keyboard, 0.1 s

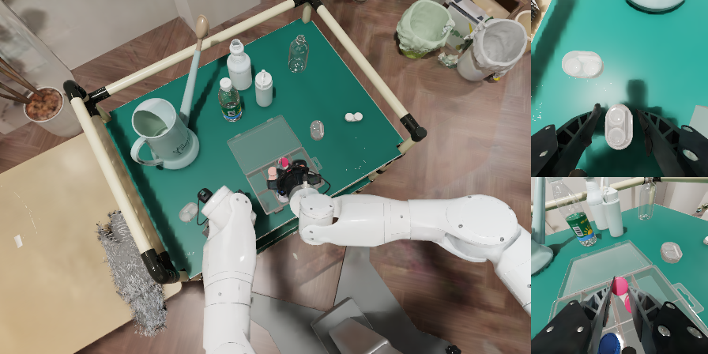R 46 886 303, -23 65 73, 97 16 17, 28. L -134 919 160, -19 97 17, 64 -1 77, 56. Camera 940, -1 96 28, 100 1 0

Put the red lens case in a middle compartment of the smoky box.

R> z12 L> x40
